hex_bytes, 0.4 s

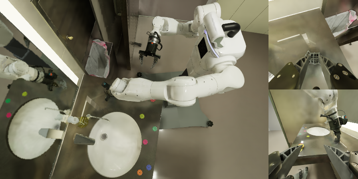R 82 929 464, -26 26 -93, -96 0 27, 58. L -172 1033 318, -36 90 23, 50 -2 86, 29. Camera 1071, 0 95 31, 100 0 0

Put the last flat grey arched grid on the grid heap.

8008008008008008005228028078067F4801815822
